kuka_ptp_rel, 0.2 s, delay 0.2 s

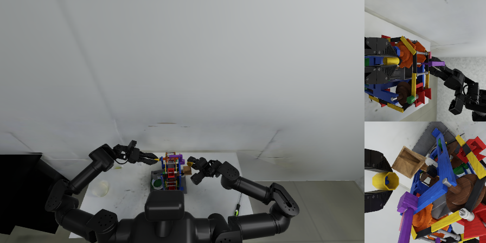R joints -136 -87 137 -147 1 19 46, 416 -150 240, 51 42 -75, 55 51 66, 35. L joints -65 70 -53 -117 62 33 -53, 407 87 299, 4 -87 -49, -100 -5 0, 16. Camera -91 -56 1232, 67 -3 -74, -2 -100 2

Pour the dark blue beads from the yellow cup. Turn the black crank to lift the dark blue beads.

R: PTP_REL {A1 2.83, A2 1.21, A3 3.06, A4 -3.69, A5 10.37, A6 6.20, A7 -0.40}
R: GRIP(0.0)
L: GRIP(10.5)
